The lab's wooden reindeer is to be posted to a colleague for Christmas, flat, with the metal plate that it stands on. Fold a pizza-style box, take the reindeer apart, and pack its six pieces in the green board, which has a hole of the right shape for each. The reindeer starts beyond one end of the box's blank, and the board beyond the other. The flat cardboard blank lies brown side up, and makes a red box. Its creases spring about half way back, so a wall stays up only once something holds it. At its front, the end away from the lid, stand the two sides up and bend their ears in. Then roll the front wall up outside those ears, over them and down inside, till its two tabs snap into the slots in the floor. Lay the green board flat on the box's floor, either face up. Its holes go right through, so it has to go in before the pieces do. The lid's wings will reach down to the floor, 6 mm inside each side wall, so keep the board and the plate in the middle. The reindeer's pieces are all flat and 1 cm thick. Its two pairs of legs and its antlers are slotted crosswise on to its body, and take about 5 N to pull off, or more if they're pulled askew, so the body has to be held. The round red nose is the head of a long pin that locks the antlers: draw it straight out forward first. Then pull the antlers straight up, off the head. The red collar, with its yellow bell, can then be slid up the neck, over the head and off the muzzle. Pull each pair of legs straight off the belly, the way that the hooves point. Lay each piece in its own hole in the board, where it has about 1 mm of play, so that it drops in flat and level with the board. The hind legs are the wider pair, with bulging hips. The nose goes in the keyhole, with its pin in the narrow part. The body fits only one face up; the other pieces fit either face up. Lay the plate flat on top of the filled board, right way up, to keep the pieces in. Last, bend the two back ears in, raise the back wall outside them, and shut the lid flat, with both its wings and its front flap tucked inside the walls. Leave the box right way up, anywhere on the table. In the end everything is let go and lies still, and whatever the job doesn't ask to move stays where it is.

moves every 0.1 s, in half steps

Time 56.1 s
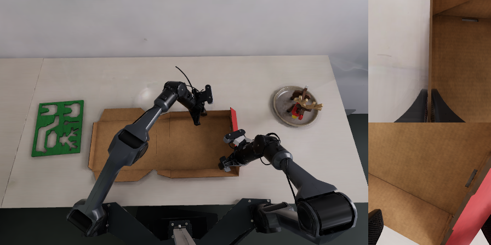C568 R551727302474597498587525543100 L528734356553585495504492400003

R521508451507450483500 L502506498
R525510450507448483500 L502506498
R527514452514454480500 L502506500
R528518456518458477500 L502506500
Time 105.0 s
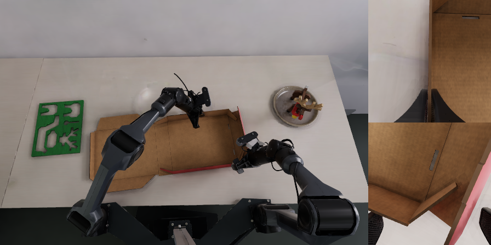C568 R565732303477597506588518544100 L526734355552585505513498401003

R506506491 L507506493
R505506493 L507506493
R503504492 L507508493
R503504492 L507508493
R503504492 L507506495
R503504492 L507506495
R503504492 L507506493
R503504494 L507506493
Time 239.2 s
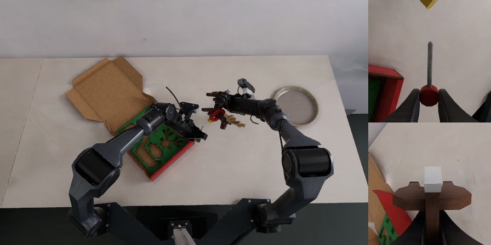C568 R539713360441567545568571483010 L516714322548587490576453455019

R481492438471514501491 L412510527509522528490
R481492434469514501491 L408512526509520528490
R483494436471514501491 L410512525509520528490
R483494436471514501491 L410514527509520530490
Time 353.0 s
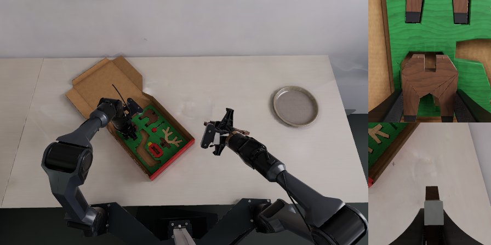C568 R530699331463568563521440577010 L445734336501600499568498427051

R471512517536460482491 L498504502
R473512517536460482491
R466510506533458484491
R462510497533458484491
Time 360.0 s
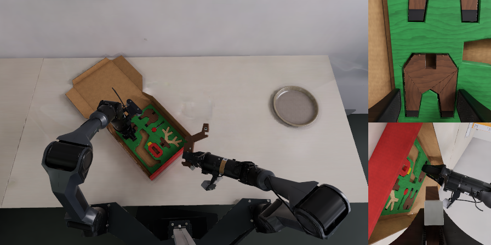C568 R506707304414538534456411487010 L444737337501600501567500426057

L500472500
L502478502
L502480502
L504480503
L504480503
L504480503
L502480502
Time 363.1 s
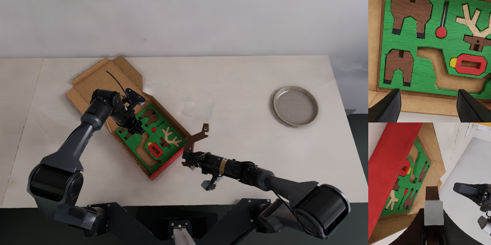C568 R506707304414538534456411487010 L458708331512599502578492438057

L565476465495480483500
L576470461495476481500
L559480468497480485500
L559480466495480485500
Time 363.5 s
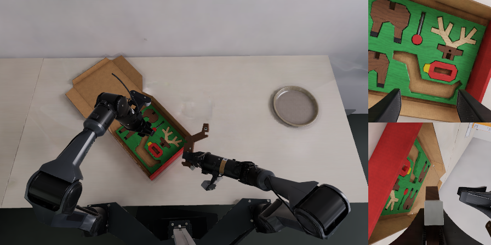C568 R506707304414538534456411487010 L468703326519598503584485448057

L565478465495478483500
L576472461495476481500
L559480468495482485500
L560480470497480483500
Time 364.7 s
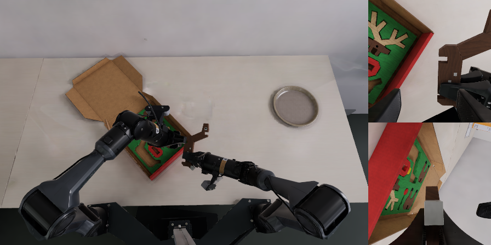C568 R506707304414538534456411487010 L496691311539592508591463479057

L554506495502488488500
L545510500502490490500
L534522504501494494500
L525534507
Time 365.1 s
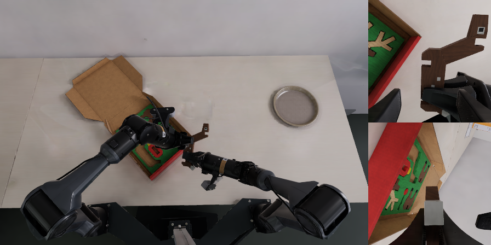C568 R506707304414538534456411487010 L502691310542590511590460483057

L521538506
L515530505
L515526505
L516524503
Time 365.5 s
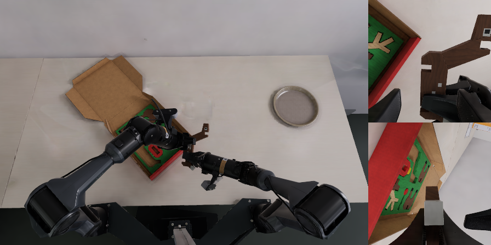C568 R506707304414538534456411487010 L504694311542590511590460483057

L516526503
L516528503
L515528505
L513524504
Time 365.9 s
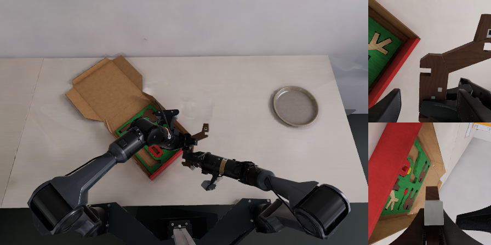C568 R506707304414538534456411487010 L505697311542590511590460483057

L512520502
L508514501
L508512501
L506512501
L506512501
L506512501
L508512501
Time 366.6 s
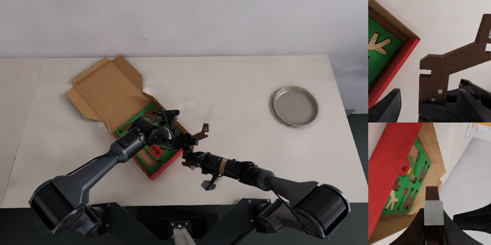C568 R506707304414538534456411487010 L505698311542590511590460483057

L508512501
L506510501
L504508501
L504508501
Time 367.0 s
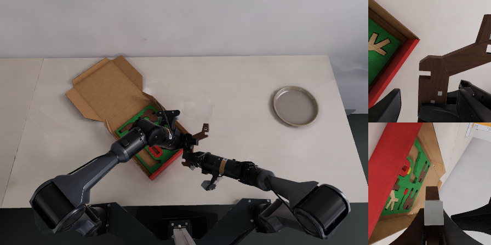C568 R506707304414538534456411487010 L506698311543590511590459484057

L504506501
hold
hold
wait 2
L508506501502502498500
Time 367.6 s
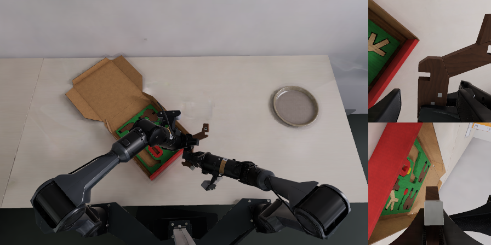C568 R506707304414538534456411487010 L506699311543590511590459483057

L513512504504504499500
L515514505504506501500
L513514504
L511514506
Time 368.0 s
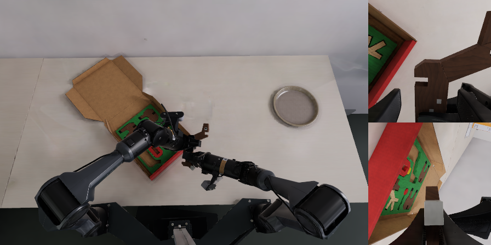C568 R506707304414538534456411487010 L508702312543590511590460481057

L509506506
L509506506502502498493
L509506506502500498493
L507506505
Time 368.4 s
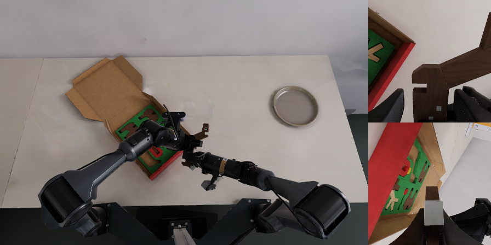C568 R506707304414538534456411487010 L510704312543590511589460480051

L504502503
hold
hold
hold
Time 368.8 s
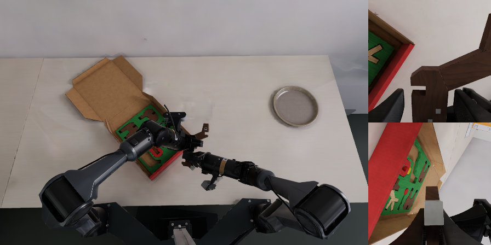C568 R506707304414538534456411487010 L510704313543590512589460480051

L500500500500500500460
L500500500500500500460
L500500500500500500464
L500500502500500500465
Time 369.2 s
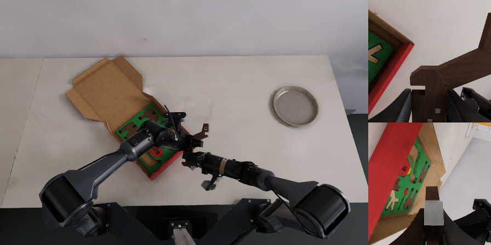C568 R506707304414538534456411488010 L510704312543590512589460479036

L500500502500500500465
L500500502500500500465
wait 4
R500500500500500500521
R500500500500500500521
R500500500500500500515
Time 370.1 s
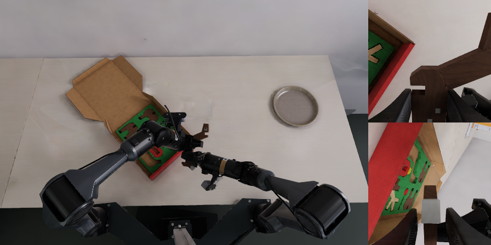C568 R506707304414538534456411488029 L510705312543590511589460479036

L500496500
L500496500
L500496500
L500496498
L502496498
L500496500
R513494494 L500496500
R528488489 L500496500
R537484484 L500496500
R539486485 L500496500
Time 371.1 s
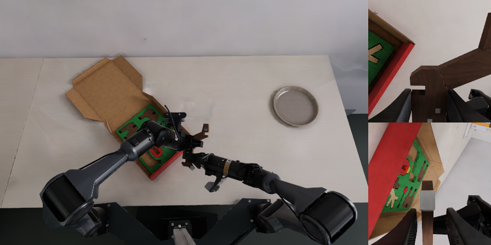C568 R509705302414537534456411487030 L510705312543590511589460479035

R535490488 L500496500
R524494492 L500496500
R521496494
R521498496
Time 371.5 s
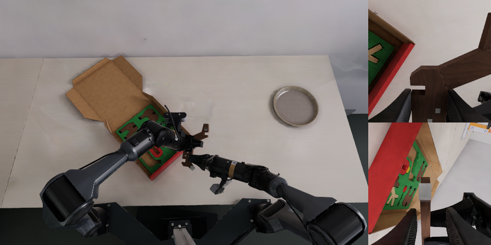C568 R512703300413537533457411486030 L510705312543590511589460479035

R523498496
R523498496
R523496496
R519498495
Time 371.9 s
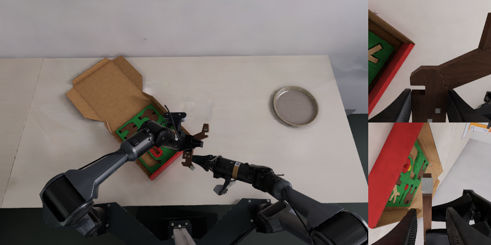C568 R515703299413537534457411487030 L510704312543590511589460479035

R513500496
R508500499
R508500501
R508500503
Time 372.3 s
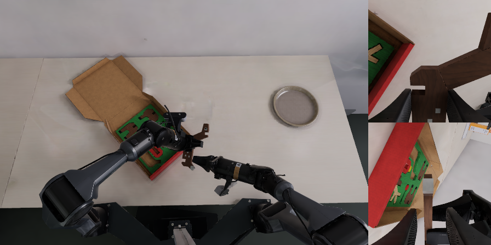C568 R516702299413537533456411487030 L510704312543590511589460479035

R508500503
R506500501
R506500503
R506500503
R506500503
R506500503
R506500503
R506500501
R506500503
R515494531498514500500 L488480498
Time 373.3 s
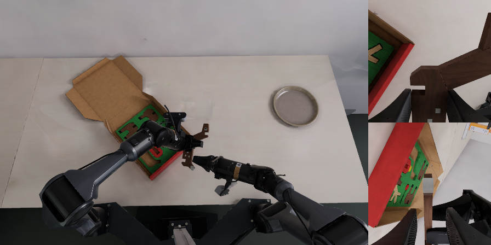C568 R516702299414537534456411487030 L510704312543590511589460479035

R526490559496526499500 L477462494500498500490
R529486574496534497500 L471452491498498502490
R536480586496538499500 L456474496495486505490
R541478591496542501500 L443500502492476511490
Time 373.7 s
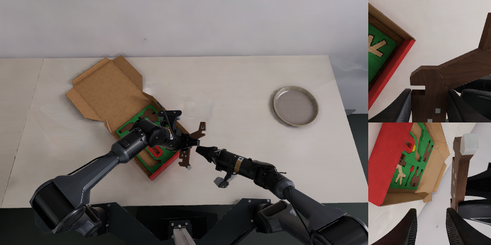C568 R520701309420539545454411495030 L506697311543589512590459483035

R540478584498538502500 L440516504490474512490
R544478583496540501500 L437532503487470516490
R550480584493542503500 L435540501485468516490
R549482576493538503500 L441538500487472514490
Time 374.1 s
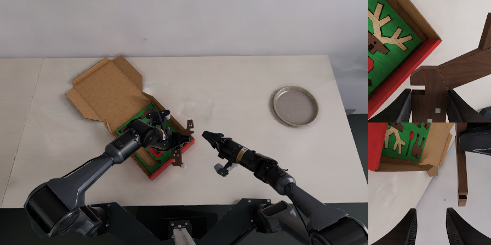C568 R525697321429538560456411505030 L497700312535593513593464500035

R554482575491540504500 L439540501487470516490
R558482575491542504500 L437542503487468516490
R553484566491538504500 L443538502487470514490
R559484565491538506500 L439542501487468514490
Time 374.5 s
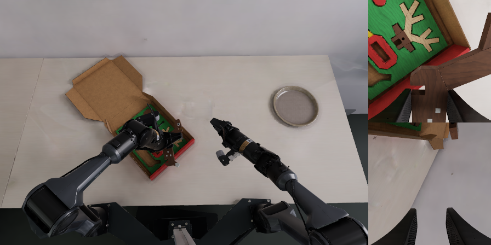C568 R533694331441539571460410515030 L489705313527595513594471518035

R565482567488540508500 L435544501485468516490
R557484557491536506500 L443538500487472514490
R561482556490538508500 L439540501487470516490
R569482557488542510500 L433546498485466518490
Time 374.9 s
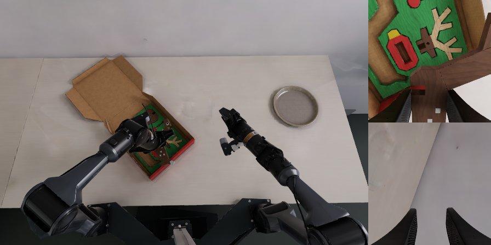C568 R541691340453540579467409526030 L481710313520597511591477536035

R561484547490536508500 L441544498485472516490
R567484546490538510500 L436548497483470517490
R573482548488540512500 L431552498482466519490
R562486538490532510500 L442544496485472516490
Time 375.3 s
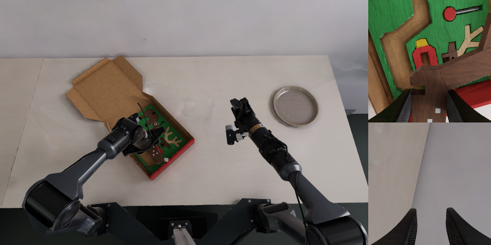C568 R550688347467541585478409536030 L473715315512599508584486552035

R565484534490536512500 L440554495485470516490
R571482535487538514500 L436564495483468517490
R560486529490532510500 L446556494485474514490
R559488521489534516500 L462558495490484510490
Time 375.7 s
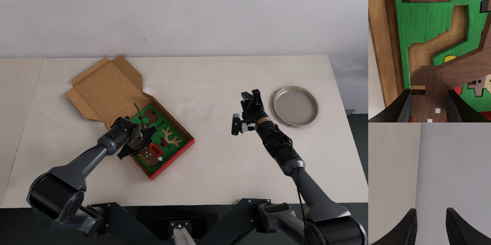C568 R559685352479543588490410542030 L465722314504600502575495566035

R562490515488536522500 L476562498495492507490
R567488510485542530500 L484574499497496506490
R566486506484542532500 L486578498497496506490
R564484503484542534500 L488556498
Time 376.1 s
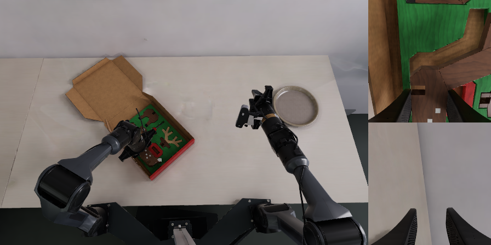C568 R568684353490548587512414549030 L463731314503600501573497568035

R565480501486540534500 L491534496
R563478499486540534500 L491518496
R562480497486538534500 L491514494
R560484496488540532500 L491514492
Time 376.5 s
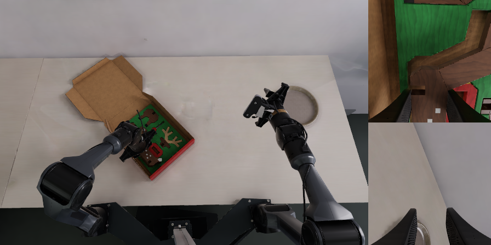C568 R577683354499555584538423551030 L463733315503600502573497568035

R558488496488540534500 L491514492
R558494496488540534500 L491514492
R558498496488540532500 L489514494
R555502498488540534500 L489514494
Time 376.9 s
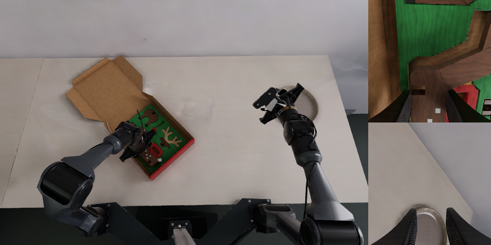C568 R585682353506560580561434545030 L463733314503600501573497568035

R555504498485540536500 L491512494
R556506496485540536500 L493510495
R554510495485540536500 L493510495
R552516495487540536500 L493510495
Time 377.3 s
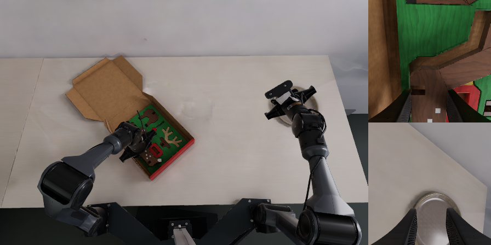C568 R593683353511567574580451534030 L463733314502600501573497568035

R552518495487540536500 L493510495
R552520495488540534500 L495508495
R550518495488540534500 L495508495
R550518495490540535500 L494506497
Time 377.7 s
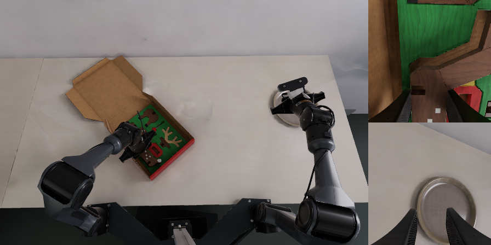C568 R601686353513573567593468517030 L463734314502600501573498568035

R550518493489540537500 L496506497
R548524492489540537500 L496506497
R546530494489540537500 L496506497
R544534494490540535500 L496506497
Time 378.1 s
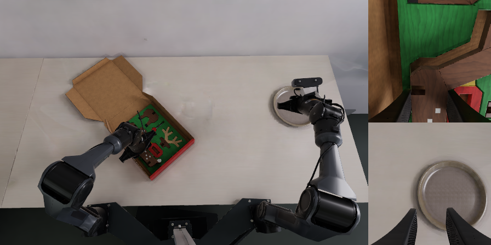C568 R608691352512579560599487498030 L463734314502600501573498568035

R544534492490540535500 L496506497
R544534492490540535500 L496504497
R544534492492540535500 L496504497
R544534492492540535500 L496502497
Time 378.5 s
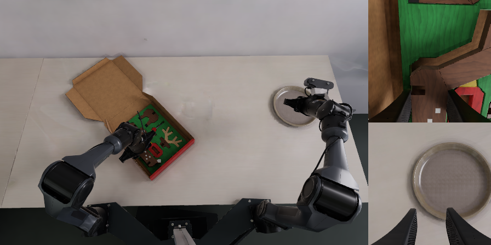C568 R614697351509584554597505476030 L462734314502600500573498568035

R543534489492540535500 L498502500
R541534487492542533496
R537536484492542533500
R538536482494542533500
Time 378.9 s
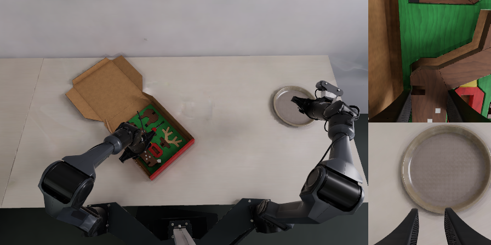C568 R621704350505587549587520455026 L462734314502600500573499568035

R536536482494542533500
R536536480494542532500
R534536480494544532500
R534536480494544532500
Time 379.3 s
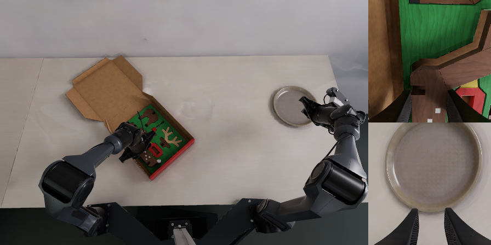C568 R626710347502589545570532435026 L462735314501600500573499568035

R532536477494544532500
R531536475494542532500
R531534475494542532500
R520522481496528522500
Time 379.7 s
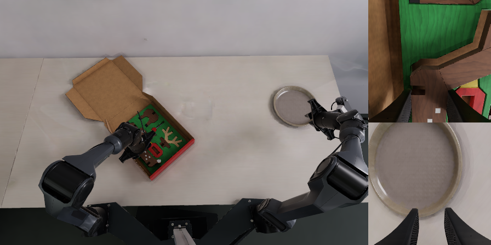C568 R631716344498590543547539421026 L462735314501600500573499568035

R517520483496526522500
R515518484496524520500
R517520483496526520500
R513512486497518516500
